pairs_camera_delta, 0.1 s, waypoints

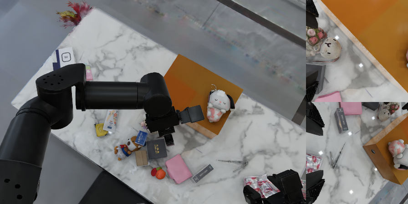R 337 256 884, -18 -20 96, 93 -35 11, 68. L 48 91 1043, 8 16 98, 26 95 -17, 78. Camera 1122, 0 -28 -96

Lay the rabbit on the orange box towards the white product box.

R: position x=-1 y=+2 z=+1 rotation rx=-0.1 ry=-0.1 rz=+0.1 grip=+1 | L: position x=-1 y=+0 z=+0 rotation rx=-0.3 ry=+0.6 rz=-0.1 grip=-1
